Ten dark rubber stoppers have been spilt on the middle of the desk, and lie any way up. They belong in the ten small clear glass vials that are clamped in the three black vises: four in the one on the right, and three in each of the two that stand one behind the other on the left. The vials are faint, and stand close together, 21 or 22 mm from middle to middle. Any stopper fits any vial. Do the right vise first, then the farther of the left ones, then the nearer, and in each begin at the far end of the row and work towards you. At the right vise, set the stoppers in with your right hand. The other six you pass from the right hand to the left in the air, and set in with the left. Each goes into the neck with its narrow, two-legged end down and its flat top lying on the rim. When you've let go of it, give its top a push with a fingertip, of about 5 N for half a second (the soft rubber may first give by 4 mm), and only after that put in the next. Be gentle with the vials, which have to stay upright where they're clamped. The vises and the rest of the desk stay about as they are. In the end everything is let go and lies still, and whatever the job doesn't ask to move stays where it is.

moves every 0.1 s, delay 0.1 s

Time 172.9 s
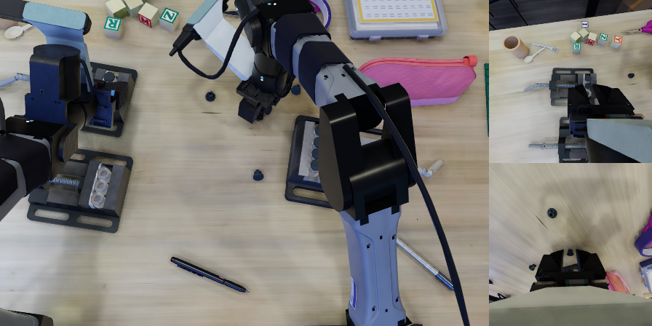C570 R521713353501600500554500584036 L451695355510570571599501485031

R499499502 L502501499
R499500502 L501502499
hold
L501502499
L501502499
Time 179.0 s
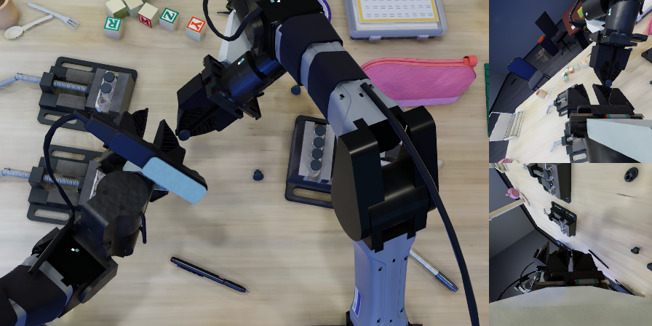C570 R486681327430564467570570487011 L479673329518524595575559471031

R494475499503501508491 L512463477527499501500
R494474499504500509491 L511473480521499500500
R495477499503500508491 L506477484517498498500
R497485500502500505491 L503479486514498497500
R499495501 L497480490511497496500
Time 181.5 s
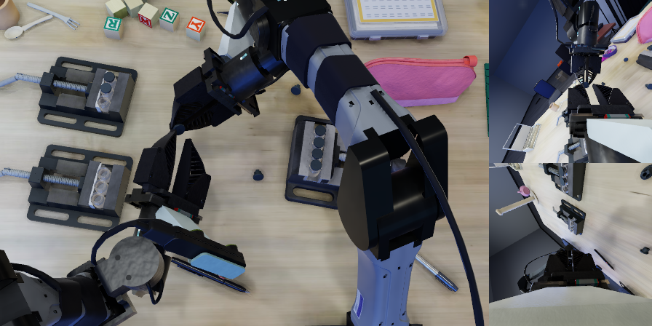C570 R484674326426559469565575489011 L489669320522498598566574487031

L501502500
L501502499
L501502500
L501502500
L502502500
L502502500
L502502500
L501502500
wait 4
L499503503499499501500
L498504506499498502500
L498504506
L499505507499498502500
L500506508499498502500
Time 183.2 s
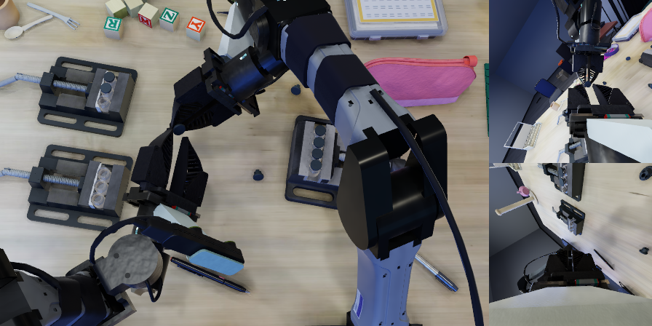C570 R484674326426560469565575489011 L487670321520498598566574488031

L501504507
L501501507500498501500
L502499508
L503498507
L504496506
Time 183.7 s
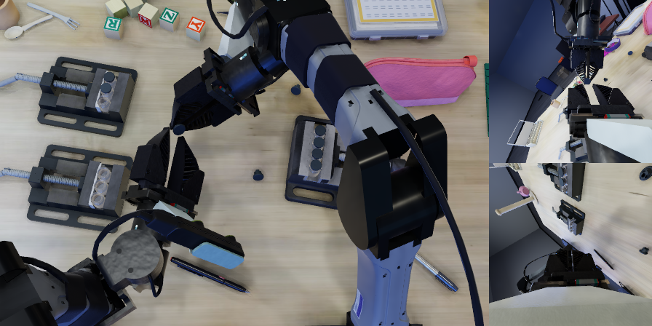C570 R484674326426560469565575489011 L485674323517502599563576488031

L506492504
L506492504
L506492504
L506492504
L505493503
L504495502
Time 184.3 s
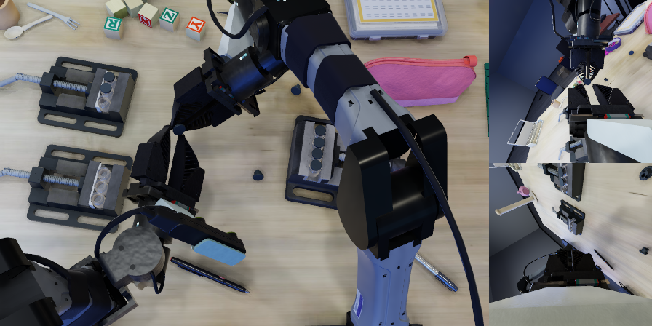C570 R484674326426560469565575489011 L486672324517500599564576489031

L502498501
hold
hold
hold
hold
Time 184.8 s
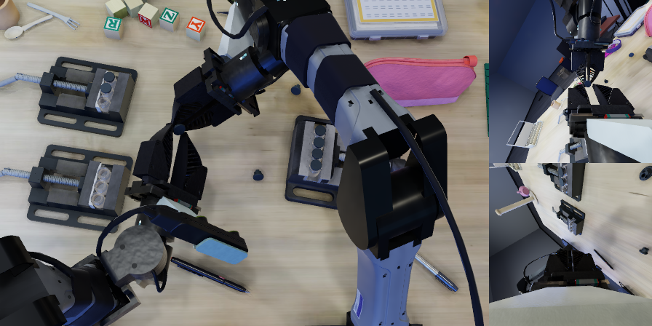C570 R484674326426560469565575489011 L487672324517500598565576489031

hold
hold
L500500500499499500479
L500500500499499500479
L499500500499499500488
L500501500499500500495
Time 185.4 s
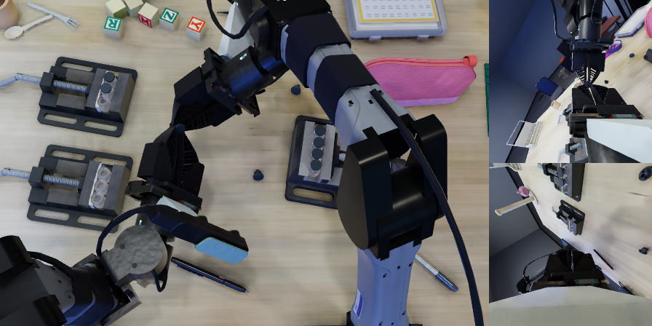C570 R484675326426560469565575489011 L487671324517499599565575489015

L500501499499500500495
L500501499499500500495
L500501500499500500505
hold
hold
hold
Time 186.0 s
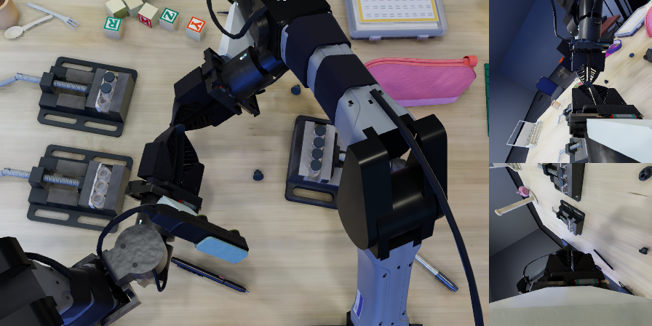C570 R484675326426560469565575489011 L487671324517500599565575489015

hold
R499499500500500501523
R499499500500500501523
R499499500500500501517
hold
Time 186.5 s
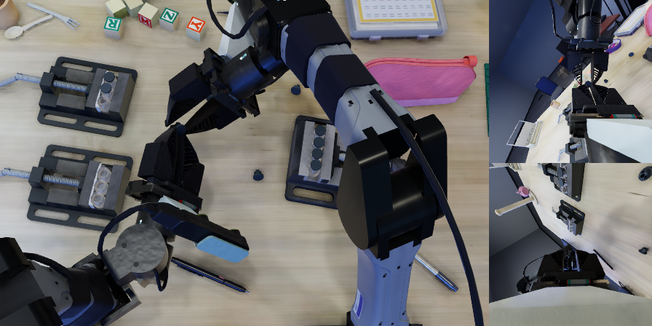C570 R484675326426560469565575489032 L487672324517501599564576488015

L499498499
L499498499
R503501509498504498506 L500505492495500502500
R507503518496507495506 L501512484489500505500
R509505525494513492500 L493509491486499500500
R513507528491518488500 L481508502484495495500
R517511527488521485500 L472514513482492493500
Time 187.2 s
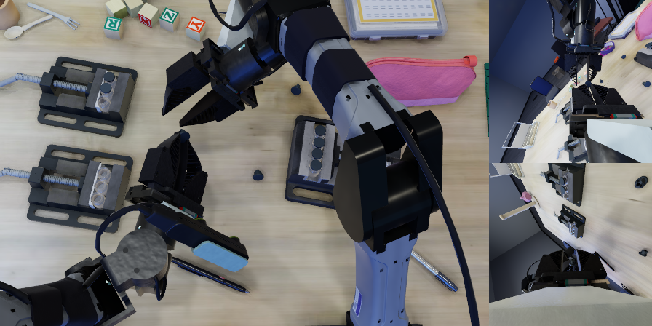C570 R484674332426561473566573482037 L486669322518507598568571482015

R517513529488523484500 L473519516480493492500
R517517528488524483500 L477523516479496492500
R518519527488524482500 L480523516479497491500
R518520528489525482500 L482523515479498489500
R518521530489525483500 L484521515480498488500
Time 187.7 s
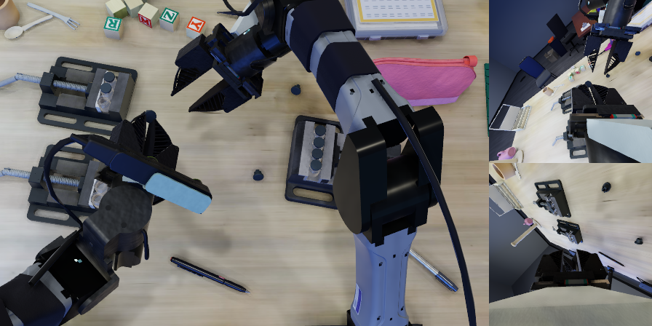C570 R487678340431570482569558457037 L474671330509524597581555479015

R519522529489525483500 L485521514480498488500
R519523529489526482500 L485519514481498487500
R519525527489526482500 L486519515481498487500
R519525525490526482500 L486521515481497487500
R518526524490526482500 L487525515480498487500
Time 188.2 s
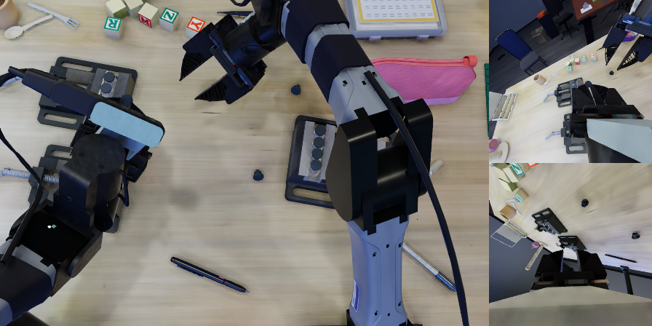C570 R490684348438578488564541435037 L465673337507539592590538477015

R518527523490525482500 L487528514480498488500
R516528521490525482500 L487529513480497487500
R516529518489525482500 L489529513481497487500
R515530515489525482500 L490528514482497487500
R514529512490524483500 L490527515484497488500
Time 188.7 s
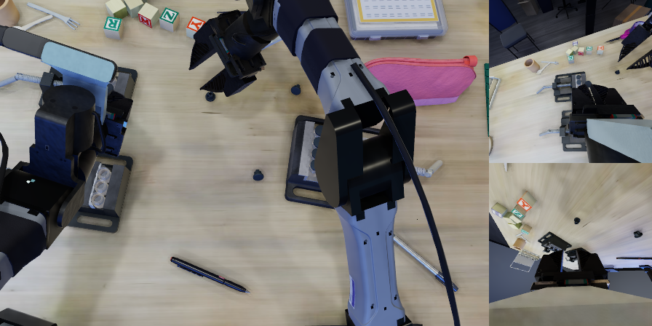C570 R494693358450586496547523415037 L456680345508557582597516480015

R513523504492518485500 L495522509488499491500
R510521501493515487500 L497521507490499493500
R507519501494512489500 L498520505492500494500
R506519502495511490500 L496520508493499495500
R507518501496509490500 L496518507494499496500
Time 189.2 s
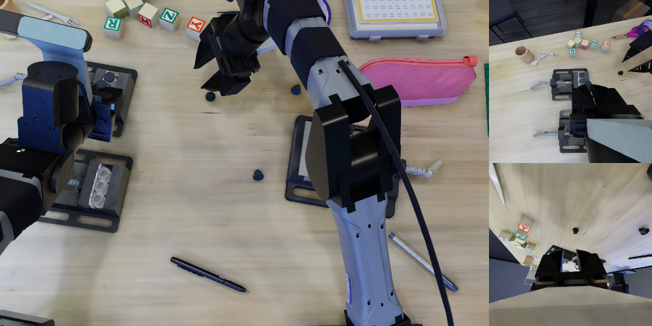C570 R494698360456590497535513407037 L453686348510564576598505483015

R507516499496507491500 L498516505495499497500
R507513499497506492500 L500514503496500498500
R507513499498505492500 L499514502496500499500
R507513498498504492500 L499515502497500499500
R507515497497504493500 L498516502497500499500
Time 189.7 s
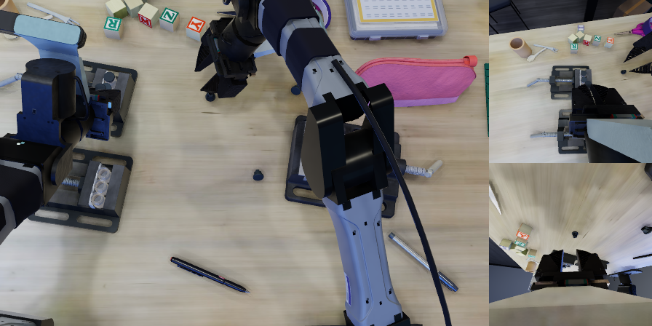C570 R495702360459591496530509405037 L452690349511567573599501484015

R507514497498503493500 L499513502
R507514497498503493500 L499511502
R507512497498502493500 L500509503
R507512497498502493500 L500508503
R507512497498502493500 L499508503
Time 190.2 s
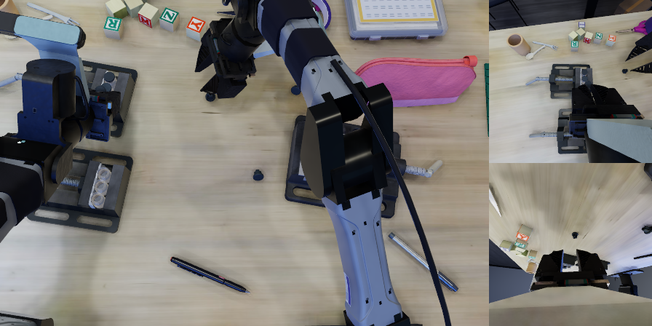C570 R495702360459591496529509405037 L452692348511568572599500485015

R507511497498502493500 L500508503
R506509497498502494500 L500506502
R505506497499502496500 L500503502
R504503497
R503501497
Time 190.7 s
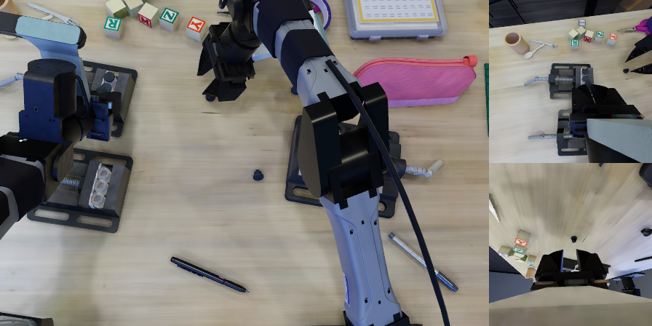C570 R496705360464593496528506404037 L452693349512568572599499485015

R501499498 L500502499
R500497499 L500503498
R500497499 L500503498
R500497499 L500503498
R499496500 L500503498
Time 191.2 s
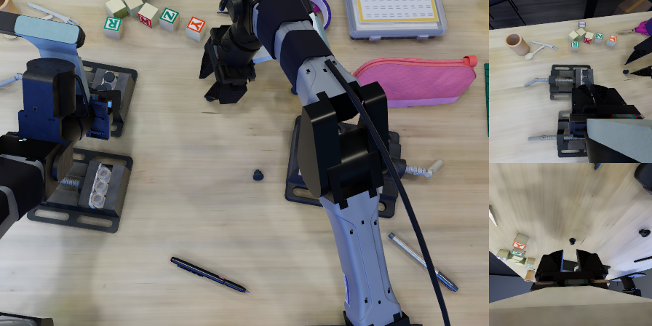C570 R497707359466594495527504404037 L452693350512568572599499485015

R499494501 L500502498
R499494502 L500502498
R499494502 L500502498
R498494502 L500502498
R498494502 L500502498
R499494502 L500502498
R499494502 L500501498
R499495502
R499495502
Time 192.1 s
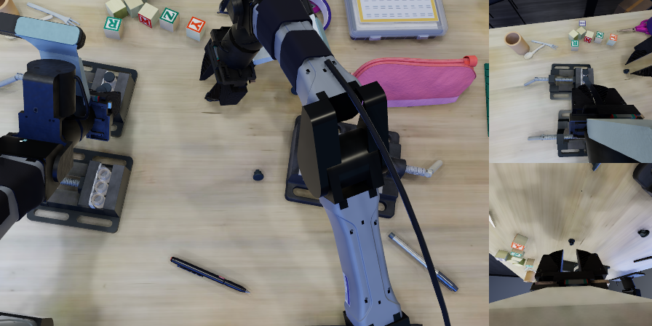C570 R497706359466594495527505404037 L452694349512568572599499485015

R499496502
R500498501
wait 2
L499503499498500500500
L498505499
L498507498
L498508499497500501500
L498507499
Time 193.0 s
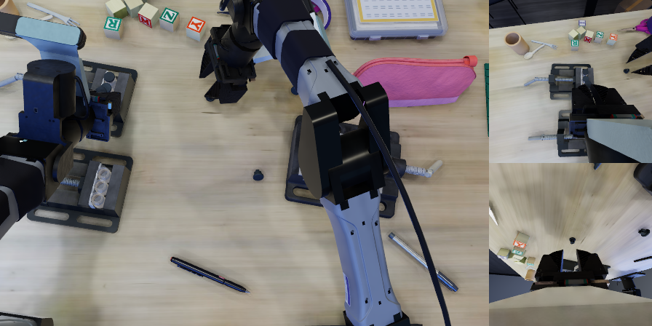C570 R497706359465594496527506404037 L452694349512569572599500484015

L498506499
L498503500
L498503500
L499503500
L498503500
hold
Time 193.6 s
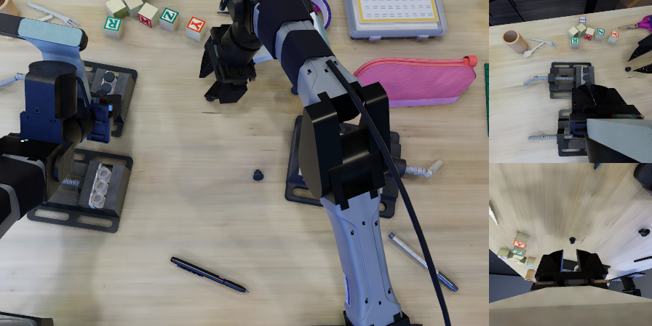C570 R497706359465594496527506404037 L451696348511570570599500484015

hold
L500497502
L501497502
L501496503
L501496503
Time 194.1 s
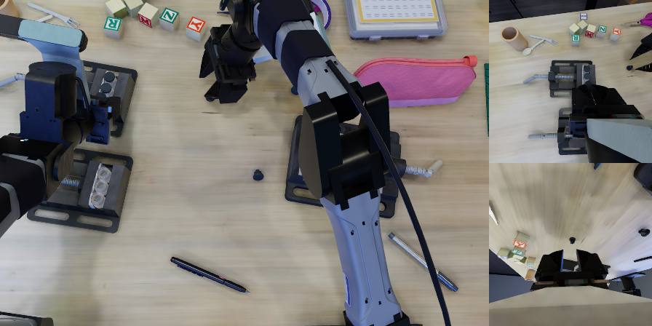C570 R497706359465594496527506404037 L451696348511571569599500484015

L501496503
L501497502
L501498502
L501498501
L501498501
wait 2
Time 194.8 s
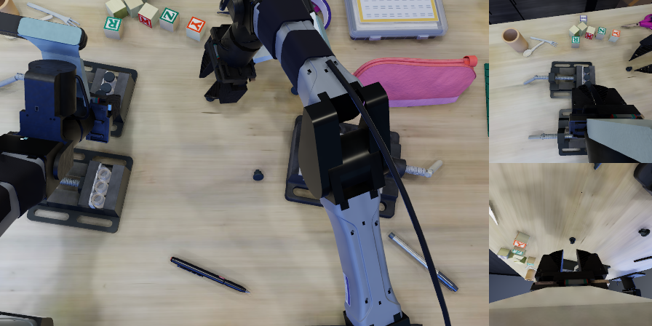C570 R497706359465594496527506404037 L451696349511571570599500484015

hold
L500502500
L500504500499500500500
L500506499
L500507499498500500500
L500507499
L500506499
L500504499
L500504499
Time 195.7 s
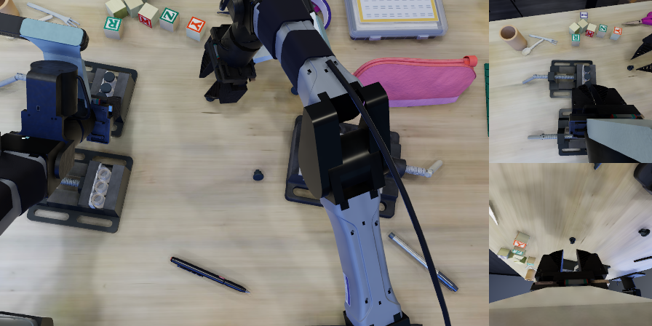C570 R497706359465594496527506404037 L451697348511572569599500484015

L500504499
L500504499
L500504499
L500504499
L500504499
L500503499
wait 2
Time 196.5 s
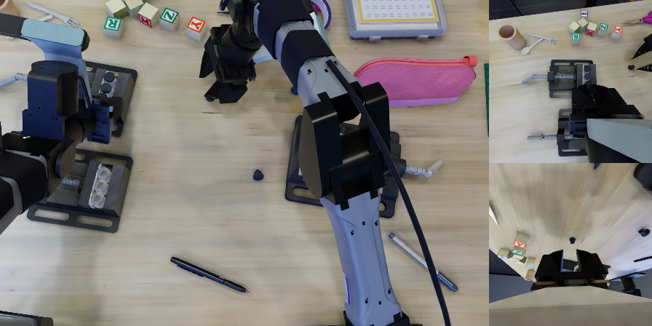C570 R497706359465594496527506404037 L451698349511572568599500484015

hold
R500505498498499500500 L500501499500499500517
R500510497497499499500 L500501499500499500517
R500512496497499499500 L500497500501499500511
R500514495496499499500 L499493500502500499500
R500516495496499499500 L499490501
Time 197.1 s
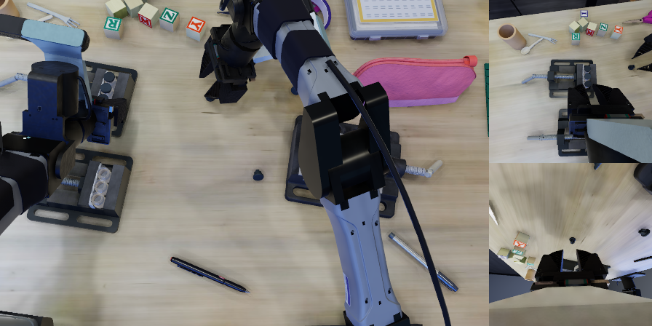C570 R497706359465594496527506404037 L451698348511572568599500484031

R500518494495499498500 L500487501503500499500
R500519494495499498500 L501485502504500499500
R500521494495499498500 L500487502503499499500
R500524494494499498500 L500488502503500499500
R500524494494499498500 L500488501503500500500
R500524494494499498500 L500488501503500499500
R500524494494499498500 L500488501503499499500
R500524494494499498500 L500488501503499499500
R500521494495499498500 L500488501503500499500
R500514495496499499500 L501489501
R499504497 L500493501
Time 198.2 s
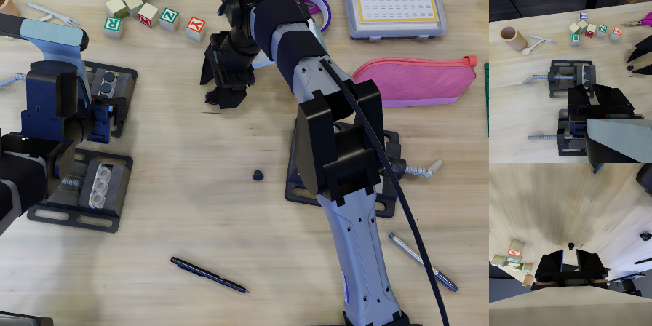C570 R497712358467594491527501404037 L451696349511571570599500484031

R499499498 L500497500
R499498497
R499500496
R500500497
R500500498
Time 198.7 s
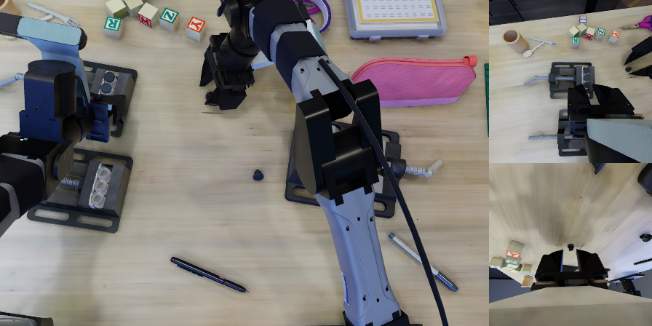C570 R497712358467594491528501404037 L451695349511570571599500484031

hold
hold
hold
hold
R500500500500500500463 L494500502500498501500
R500500500500500500463 L489499503500496501500
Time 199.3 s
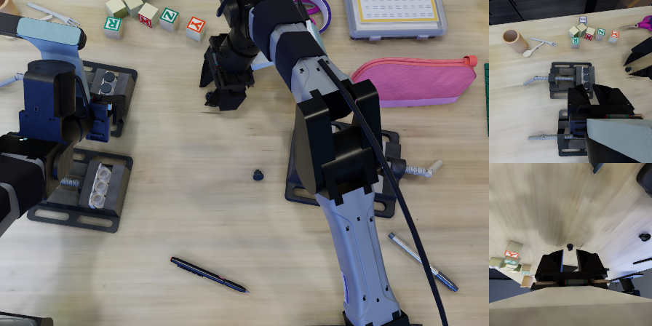C570 R497711358467594491528500404015 L451695349511570571599500484031

R500500500500500500486 L485500505500495501500
R500500500500500500492 L483501506499495500500
R500500500500500500492 L490505505498497501500
R500500500500500500492 L496509504497499501500
L501509503
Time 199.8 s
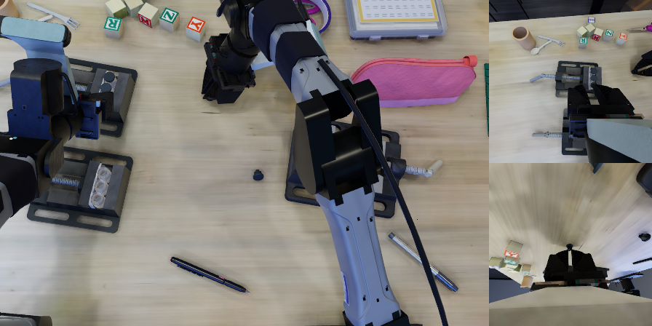C570 R497711358467594491528500404010 L446695349508570571599499489031

L502511503497500501500
L502513503496500501500
L502515501495500501500
L502516499494501501500
L501515498494501501500
L501516497493500502500
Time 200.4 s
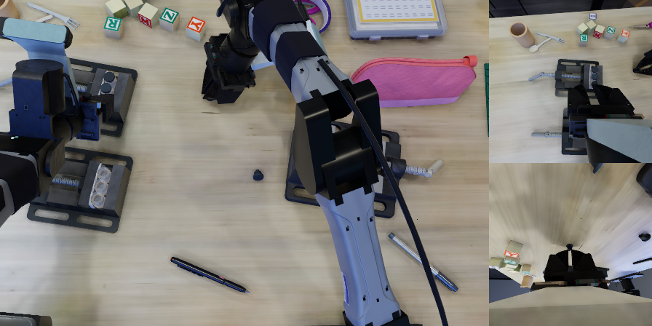C570 R497711358467594491528500404010 L446697349508572569599499490031

L502514498494501502500
L502513499495501501500
L501512499495500501500
L501512499495500501500
L502513499495501501500
L501512499495501502500
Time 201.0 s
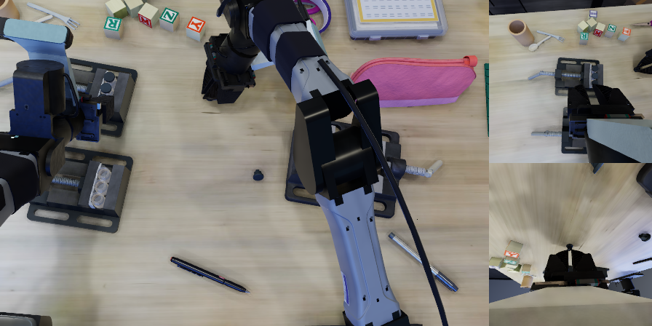C570 R497711358467594491528500404010 L446698349508572568599499490031

L501512498495500502500
L500512496495500501500
L500510494496500501500
L500510493496501501500
L500509493496501501500
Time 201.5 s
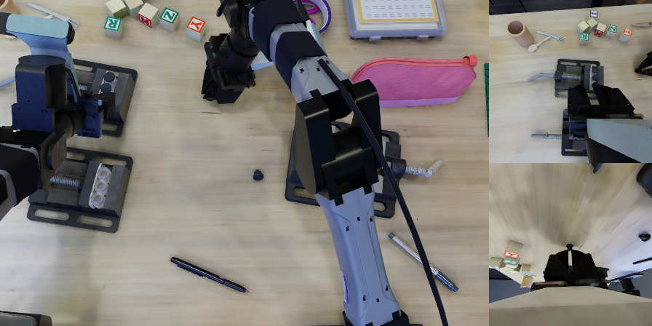C570 R497711358467594491528500404010 L446699350508573568599499490031

L500509493497500501500
L500509493497500501500
R497491509507499501492 L499511491495500501500
R494482518515497503492 L499513488494500501500
R494474514521494504492 L499513489494500501500
R495465509527492505492 L499512490494500501500
R495458505531490505492 L500499499501500500500
R493451509536490506492 L502486508507500500500
R493449514539490506492 L502476510511500499500
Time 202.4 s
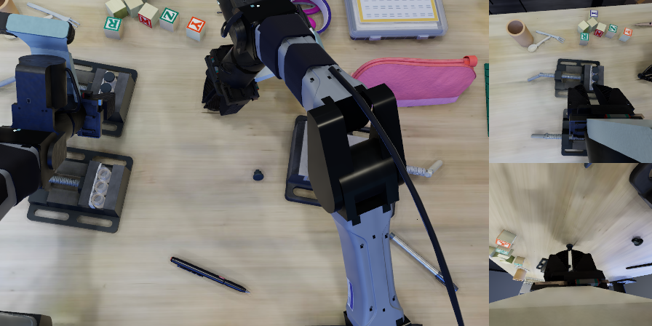C570 R497707351463593500537515408010 L446699350508573568599499490031

R494451514539490506492 L502466511514500499500
R495454513539490506492 L502457510516500499500
R495456511539491506492 L502449509519500498500
R495456509539491506492 L507456497510500496500
R494453509540491507492 L513468485500499494500
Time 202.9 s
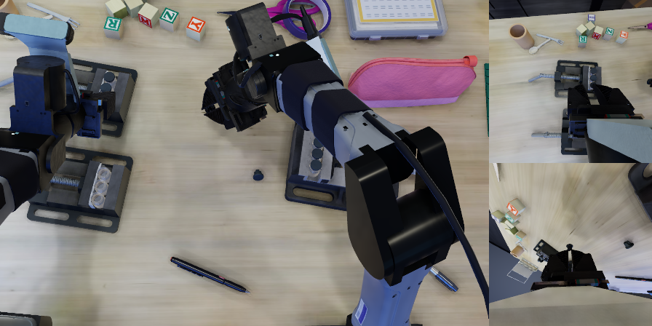C570 R497700344456587522547543423010 L447694349508571570599499489031

R493451510540491507492 L518470483492498490500
R493450509541491507492 L520463488489497486500
R493449507541491508492 L521452497490495483500
R494449505541491508492 L523452497490495481500
R494448504541491509492 L525461491487495481500
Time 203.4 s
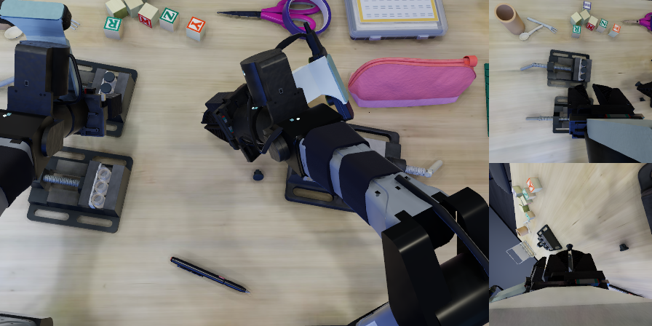C570 R497694336446575539553566447010 L453687343516582555599485494031

R492446503542491509492 L526469488484496481500
R491444501542491510492 L527474487482496481500
R491443499542491510492 L527475487482496480500
R491441498543491511492 L528474487482496480500
R491440496543491512492 L528473487482497480500
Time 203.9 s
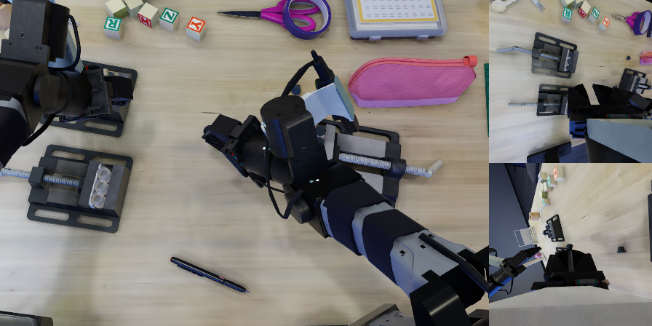C570 R497690330438559551554580473010 L460681339529589536594467505031

R490438493544490512492 L528474488482497480500
R489435490544489513492 L528475487483496480500
R489432489545489513492 L528476486482496480500
R489430487546490514492 L528477487482496480500
R488433485545490514492 L527477488483496480500
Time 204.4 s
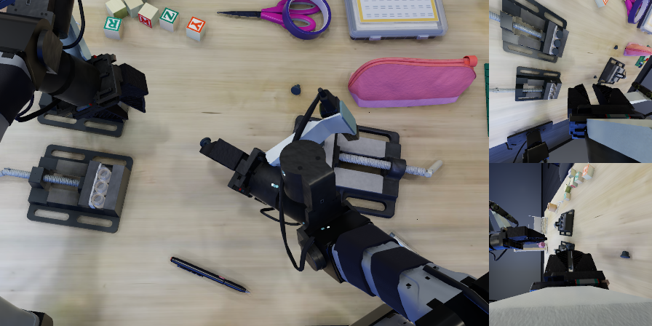C570 R496685322426536557550586510010 L471676333547587511585451522031

R487436483543490514492 L527479487483496480500
R484448490537491512492 L526480487483496480500
R483458494530493509492 L524481490485496482500
R486461498525495509492 L520482494490497485500
R489459501522497509492 L517484495493497487500
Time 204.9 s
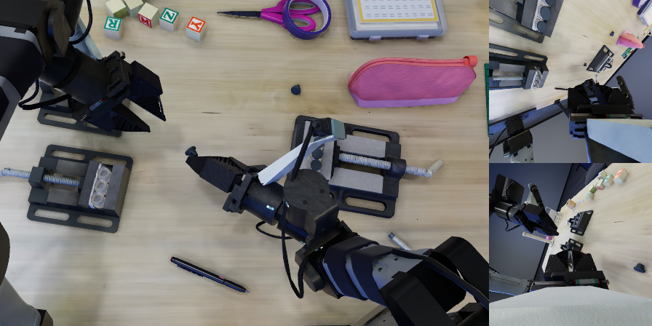C570 R490682317418519554543583536010 L478676327562578493574444538031

R492460504520498509492 L515485497495497488500
R493461505518499509492 L514487498496497489500
R493460506517499509492 L512490499497498491500
R495458505516499509492 L511491497497498493500
R496457504516500509492 L510492495498499494500
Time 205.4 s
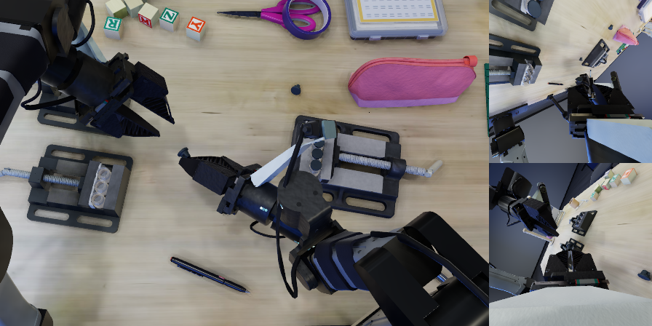C570 R488683318417517553542581540010 L481674326568573490569442544031

R497459503515500509492 L510493493498499494500
R498460504515500509492 L509494493498499494500
R498460504514500509492 L507494494499499495500
R498463504513500508492 L506492497500499495500
R499468503511501507492 L506491499501499495500
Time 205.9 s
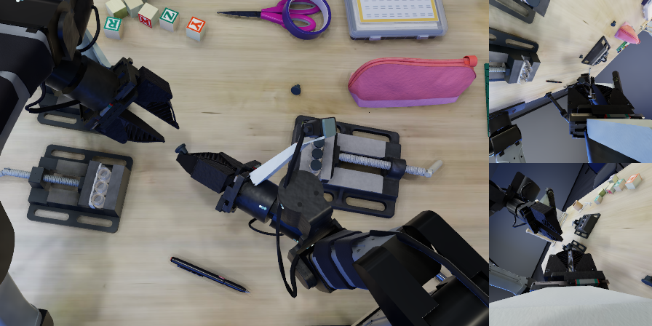C570 R487680319416512553540580544010 L483675324569571487568443546031

R500474501509501506492 L505491499502499495500
R501479501507501505492 L505492499502499495500
R501484500506501503492 L505492499502500496500
R501490500503501502492 L504491501503500496500
R501496500 L503491503504500497500
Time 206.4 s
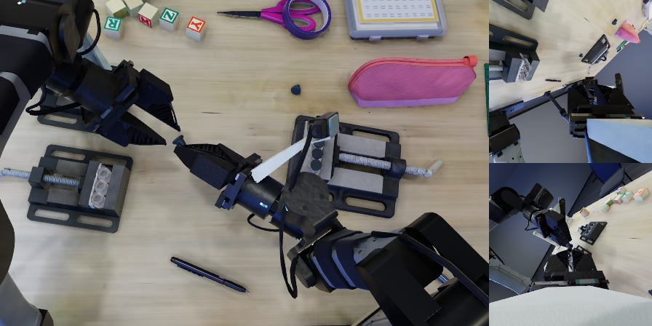C570 R487673319416504554536579551010 L483675323570570486567443547031

L502492503504500498500
R501504501 L501493503504500499500
R501504501 L501494502504500499500
R501504501 L500496502
R501504501 L500499502
